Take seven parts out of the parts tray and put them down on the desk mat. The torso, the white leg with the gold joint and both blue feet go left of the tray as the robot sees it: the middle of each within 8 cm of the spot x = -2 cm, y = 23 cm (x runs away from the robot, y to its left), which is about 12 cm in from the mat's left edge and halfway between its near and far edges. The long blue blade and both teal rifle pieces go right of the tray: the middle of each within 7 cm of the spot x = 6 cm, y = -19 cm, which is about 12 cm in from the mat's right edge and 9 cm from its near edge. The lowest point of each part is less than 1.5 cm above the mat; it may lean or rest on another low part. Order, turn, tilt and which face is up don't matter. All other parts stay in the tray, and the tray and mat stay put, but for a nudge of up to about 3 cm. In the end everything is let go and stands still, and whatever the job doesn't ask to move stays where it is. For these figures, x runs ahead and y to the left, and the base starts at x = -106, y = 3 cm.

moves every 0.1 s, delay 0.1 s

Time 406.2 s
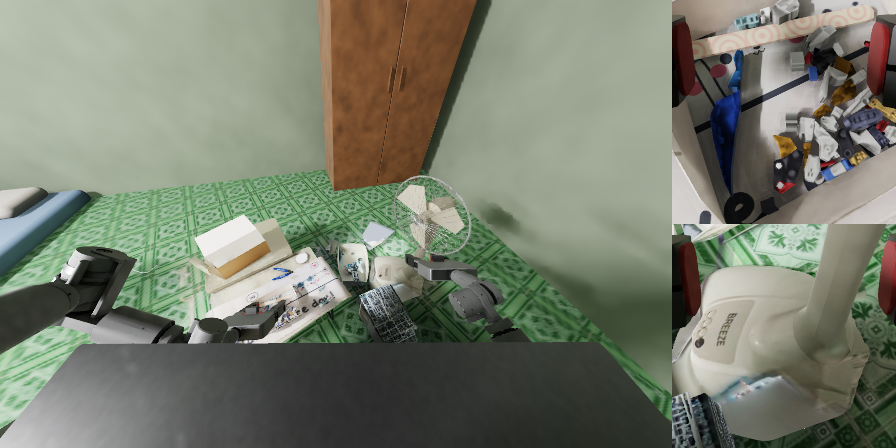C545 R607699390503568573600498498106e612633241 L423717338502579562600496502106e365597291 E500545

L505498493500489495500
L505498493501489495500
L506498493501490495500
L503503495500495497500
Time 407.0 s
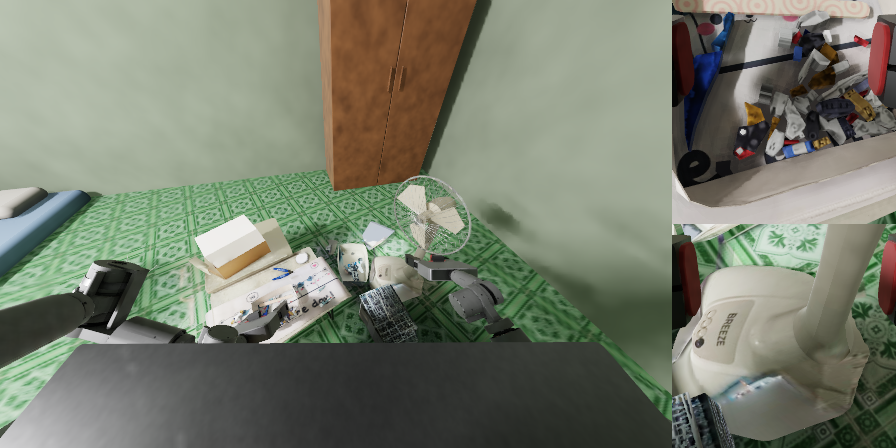C545 R607699390503568573600498498106e612633241 L426718334498579561597486521106e370604288 E500545

L496501495
L498500496e502499503
L499500496e503499503
L497500495
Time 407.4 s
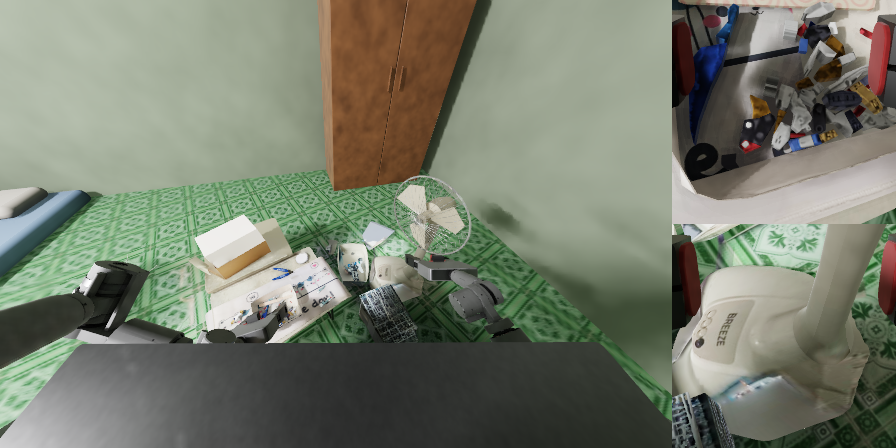C545 R607699390503568573600498498106e612633241 L425719332498579562597486521106e370604287 E500545

L498500495
L498500496
L498500496
L498500496
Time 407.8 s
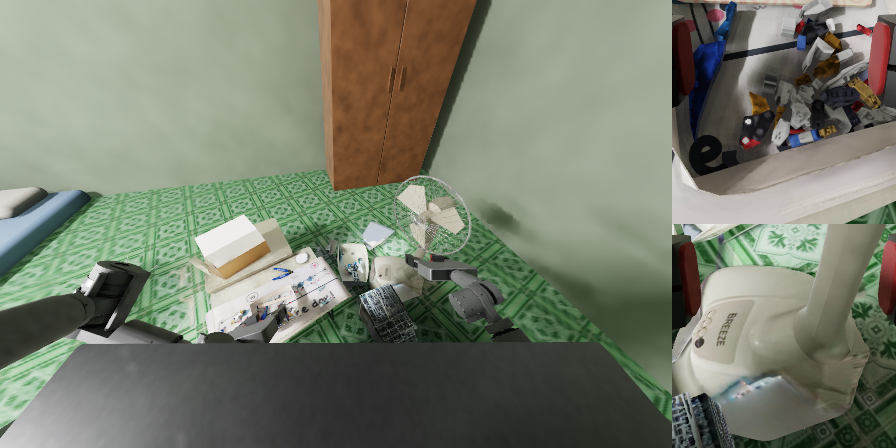C545 R607699390503568573600498498106e612633241 L425719331499579562597486520106e370604287 E500545

L498500497
L499500497
L499500497
L499500498e504499504
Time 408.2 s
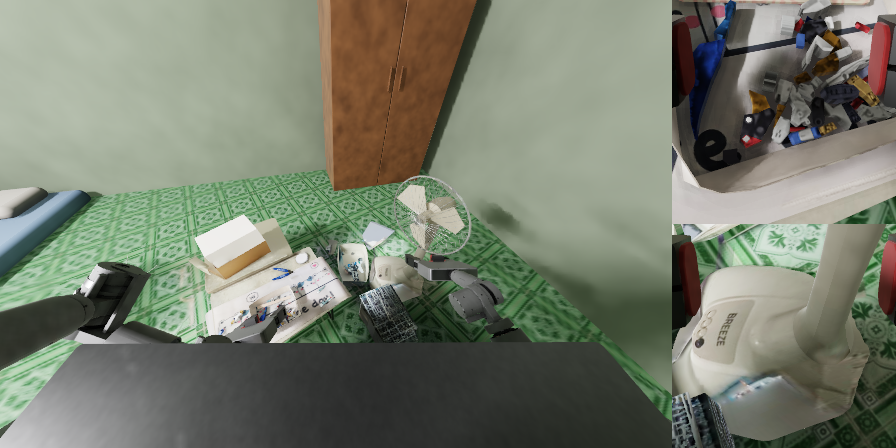C545 R607699390503568573600498498106e612633241 L424719329499579562597486520106e369604287 E500545

L498500497e504498504
L497501496
L499500497
L499500498
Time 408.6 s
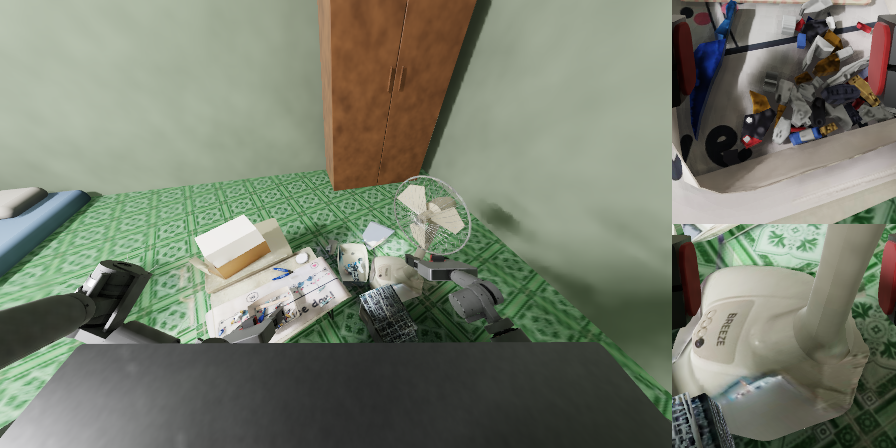C545 R607699390503568573600498498106e612633241 L423719328498579562597486521106e370604288 E500545

hold
L499500499
L501500500
L503500501
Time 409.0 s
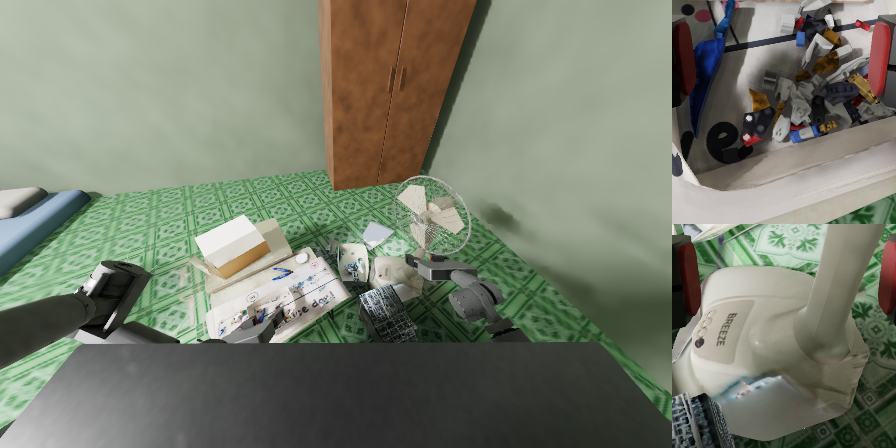C545 R607699390503568573600498498106e612633241 L423719328498579562597486521106e370604288 E500545

L503500501
Le505499505
Le504498504
hold
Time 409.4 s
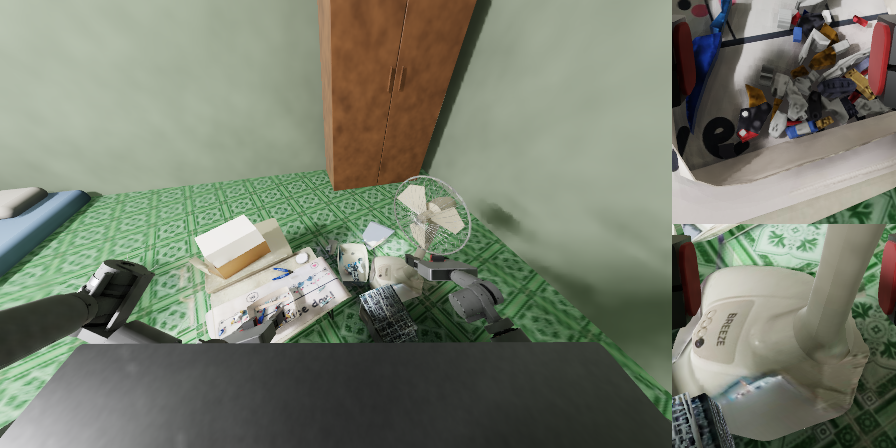C545 R607699390503568573600498498106e612633241 L424719327498579561597486521106e370604288 E500545

hold
hold
L500501506501504499500
L501502511501507498500
L502501508500505499500
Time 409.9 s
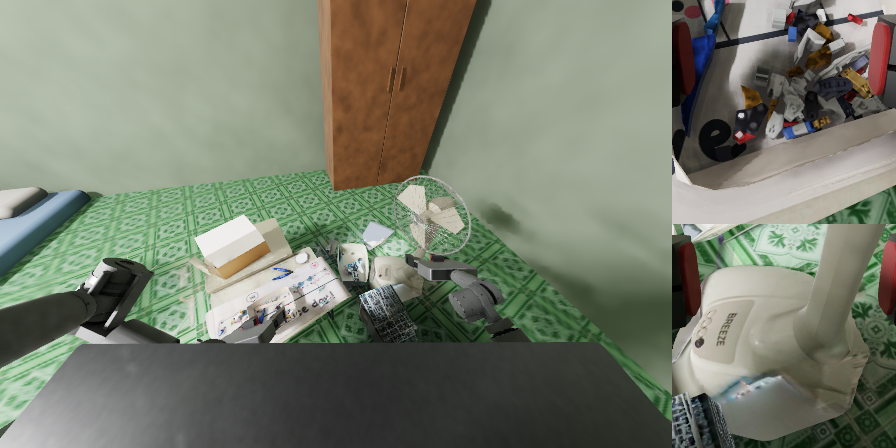C545 R607699390503568573600498498106e612633241 L424720328501579562597485517106e369602289 E500545

L502502507500504498500
L501503509500505497500
L501504508500506497500
L501502506500504498500
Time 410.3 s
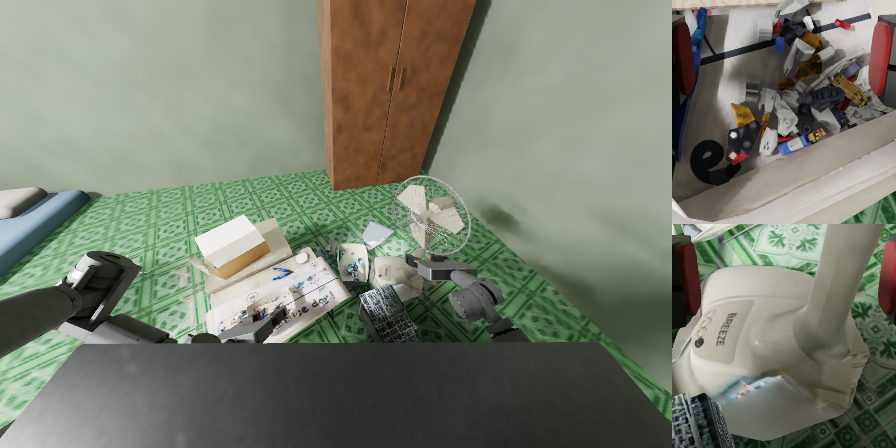C545 R607699390503568573600498498106e612633241 L425721332509579561598482510106e364597290 E500545

L501503505500502498500
L500505505500502498500
L500504504
L500504501
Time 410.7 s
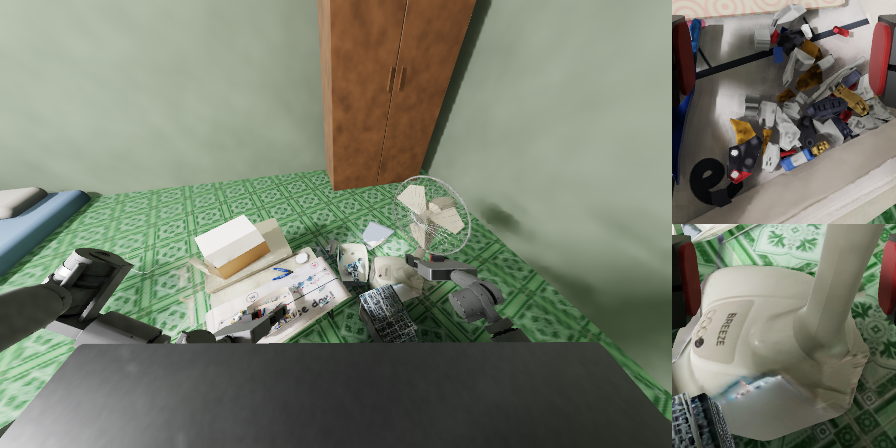C545 R607699390503568573600498498106e612633241 L424722334513578561598479506106e361595290 E500545

L500504500
L500503500
hold
L503500500500501500500
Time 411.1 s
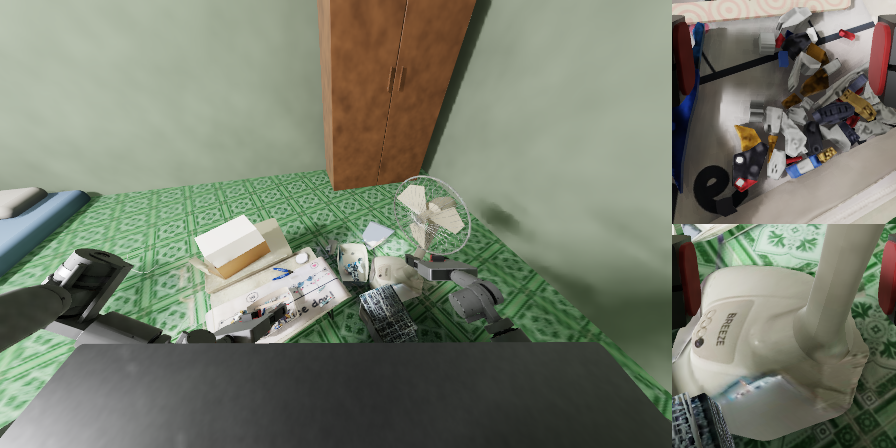C545 R607699390503568573600498498106e612633241 L424723335513578561598479506106e361595290 E500545

L504500501
L504500501500501500500
L504500500500502500500
L504500500
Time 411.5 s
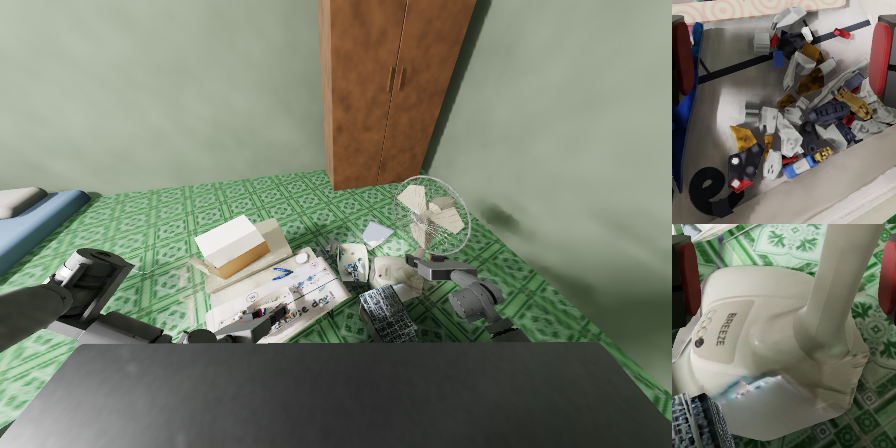C545 R607699390503568573600498498106e612633241 L425723335513578561598480504106e361595290 E500545

L504500500500502500500
L504500500
L504500500500502500500
L503501500
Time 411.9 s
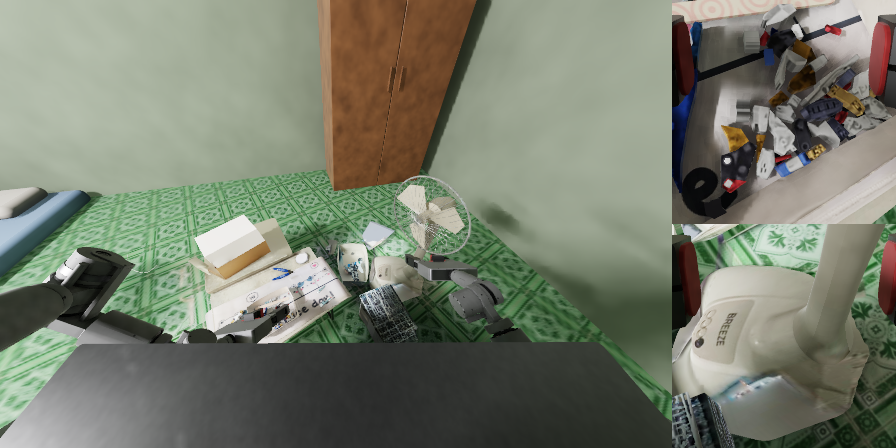C545 R607699390503568573600498498106e612633241 L427723335515578561598480502106e361594290 E500545

L503500500500502499500
L503500500
L503500500500502500500e504497505
L504500500e504497505
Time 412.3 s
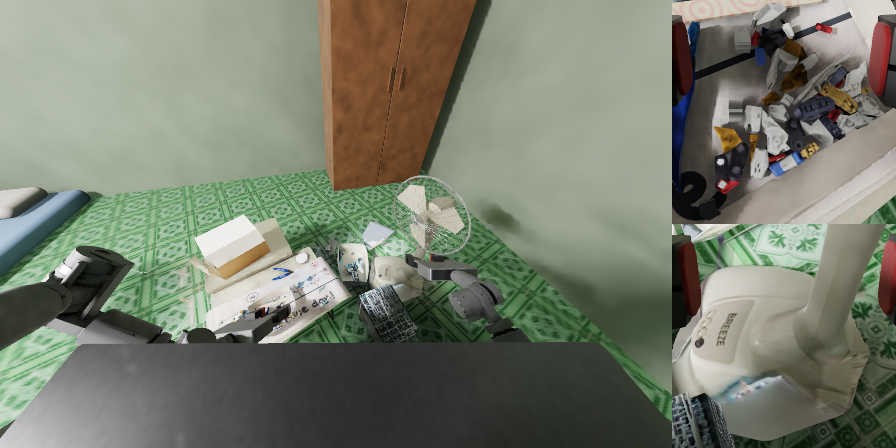C545 R607699390503568573600498498106e612633241 L428723335517578561598479499106e361594291 E500545

L503500501
L503501500
hold
hold
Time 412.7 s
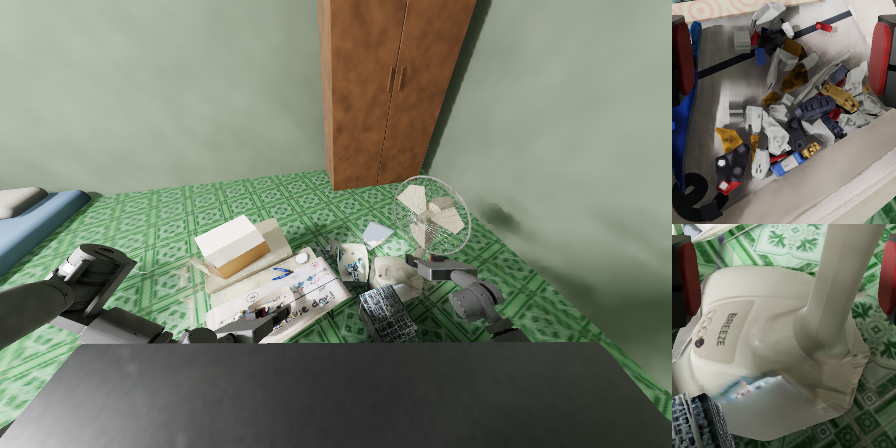C545 R607699390503568573600498498106e612633241 L429723336517578560598480498106e362593292 E500545

hold
hold
L500499500500501500500
L501499500
L504499500500503500500
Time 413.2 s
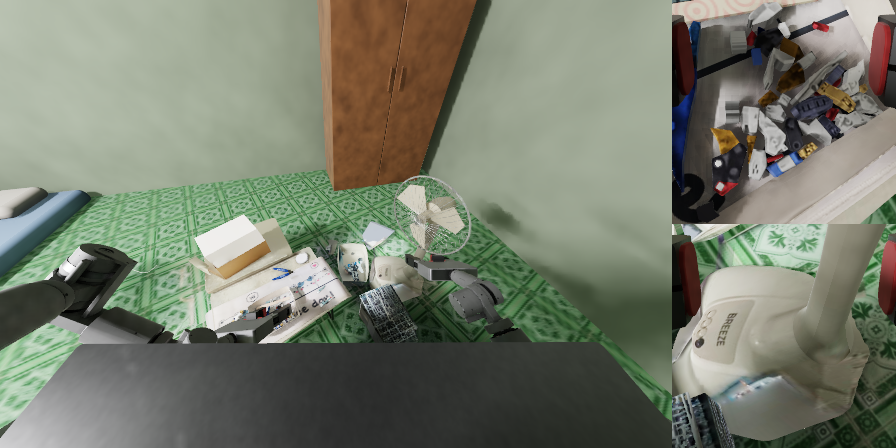C545 R607699390503568573600498498106e612633241 L429723336518578560598480497106e362593292 E500545

L506500500500505500500
L506500501500505500500
L507500500500505499500
L505500501500504500500
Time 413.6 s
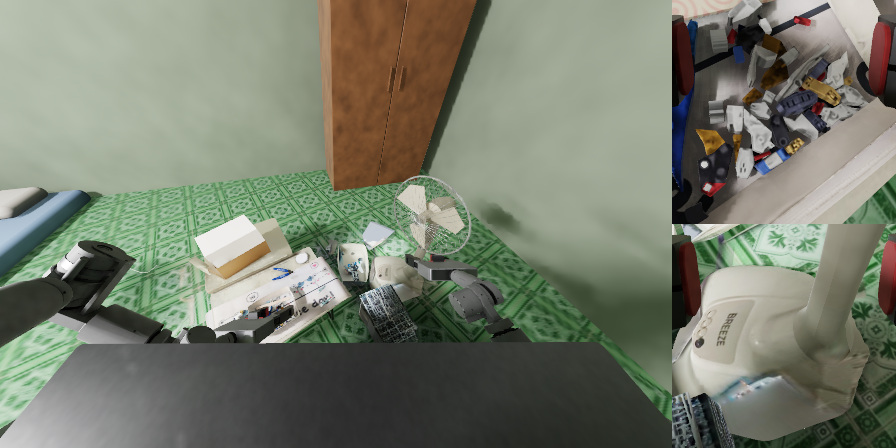C545 R607699390503568573600498498106e612633241 L432723335522578559597479491106e362591293 E500545

L504500501
L502495500
L500491500
L501489499501501503500
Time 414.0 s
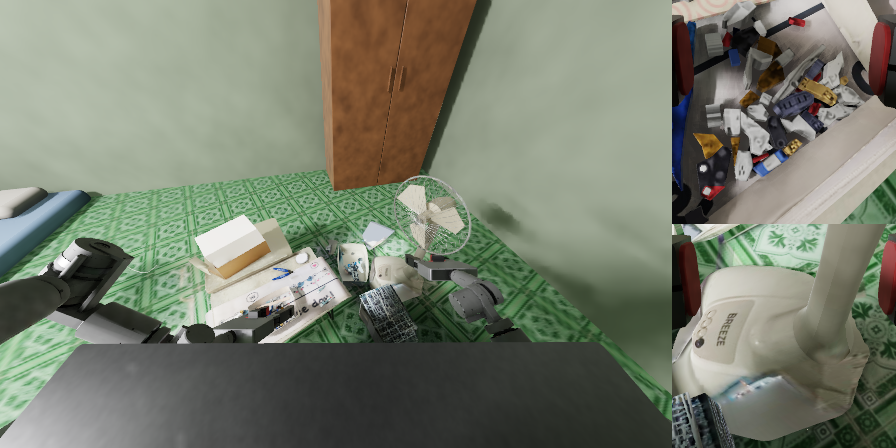C545 R607699390503568573600498498106e612633241 L433722336524578558597479489106e362590294 E500545

L503487497501501506500
L502490498500500506500
L495496502500500505474
L489500505501500504474e499501499
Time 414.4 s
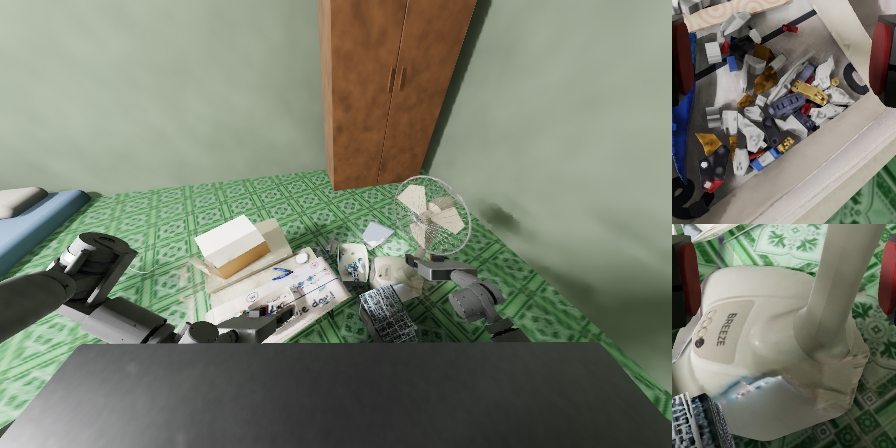C545 R607699390503568573600498498106e612633241 L434718335519579558598486488087e365589296 E500545

L492501503501500503510e497502497
L492500503500500503479
L491500504500500503474
L492501504500500503517
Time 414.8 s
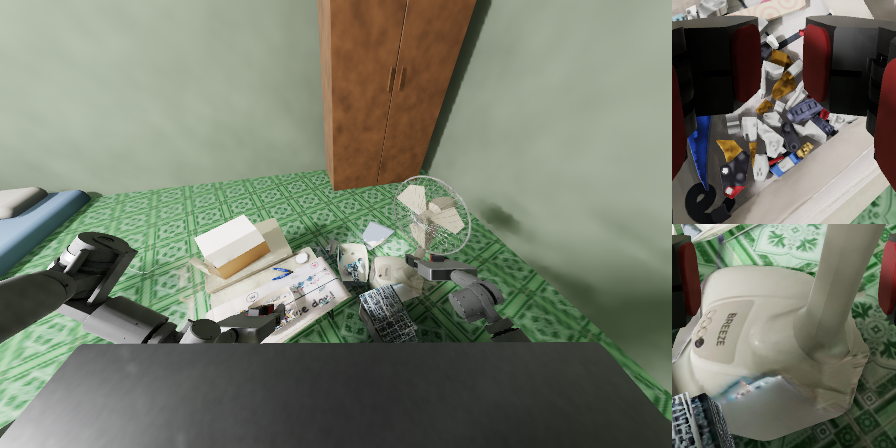C545 R607699390503568573600498498106e612633241 L431718336515579559599490487047e365589296 E500545

L492501504500500503478
L493501504500500503483
L493501503501500503515e498503497
L494500502e496504496
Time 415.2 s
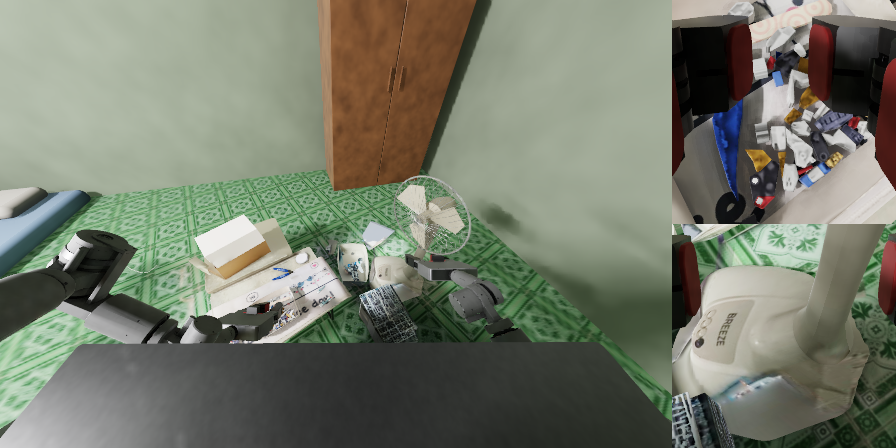C545 R607699390503568573600498498106e612633241 L426718338511580559599495488041e365588297 E500545

L495500503500500502500
L495501502500500502509
L495500502500500502492
L496500502
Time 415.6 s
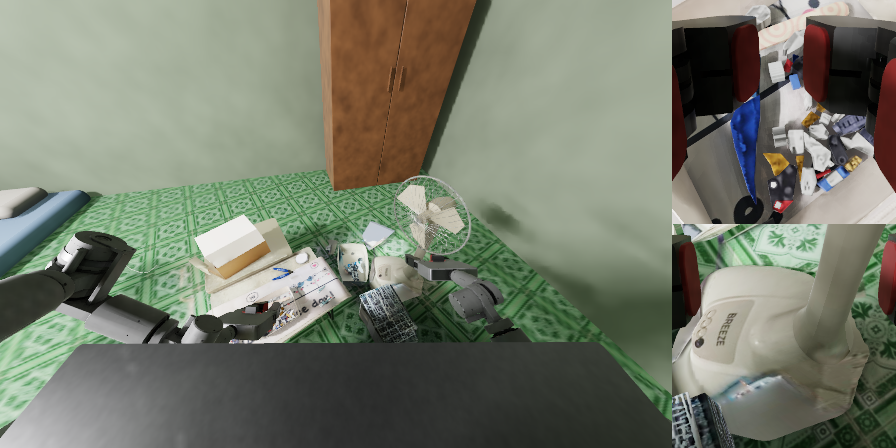C545 R607699390503568573600498498106e612633241 L424719339509580559599498488022e365589296 E500545

L496500502501500501524e497503496
L496500502e497504496
L497500502500500501500
L498500501500500502510
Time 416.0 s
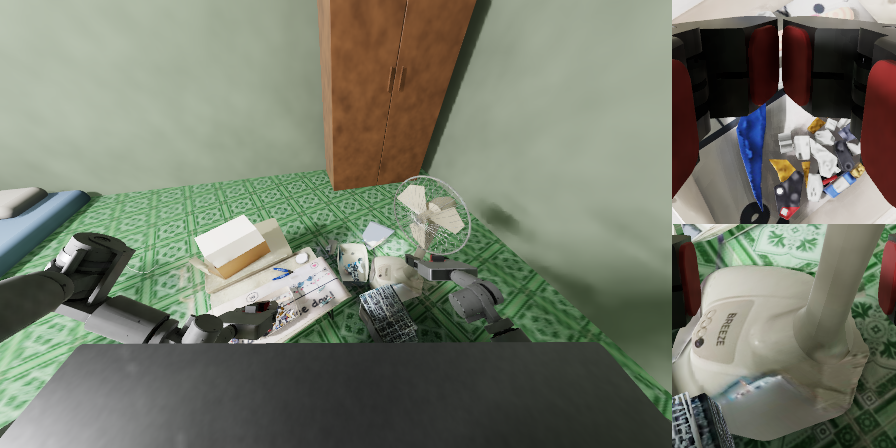C545 R607699390503568573600498498106e612633241 L423718340508580560599499488026e365589296 E500545

L497500501
L496501501
L497501502500500501514
L497500502500500502506
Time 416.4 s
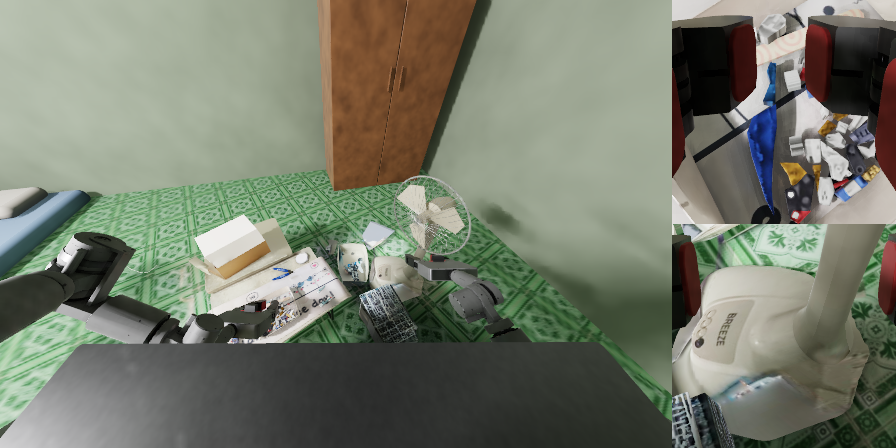C545 R607699390503568573600498498106e612633241 L421718341506579560599501488038e365589296 E500545

L497500501e497504496
L497500501500500501512e496504495
L497500502500500501509
L498500501
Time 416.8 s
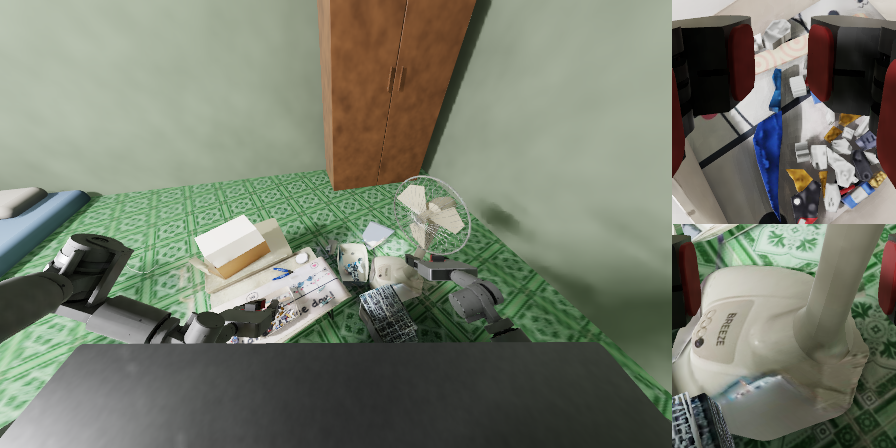C545 R607699390503568573600498498106e612633241 L421718342505579560599503488031e364590295 E500545

L499500501501500501509
L499500500501500501508
L500500500500500500495
L500500500500500500506
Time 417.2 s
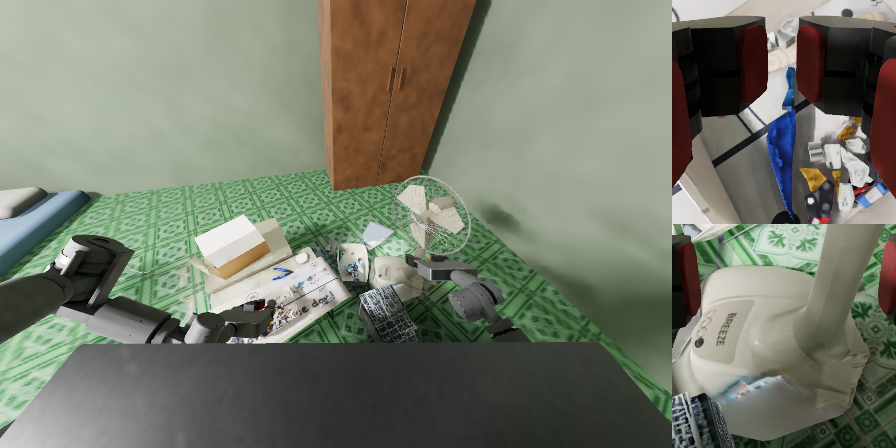C545 R607699390503568573600498498106e612633241 L419719342503579561599504489023e364590295 E500545

L500500500500500500515
hold
L500500500500500500505
L500500500500500500517
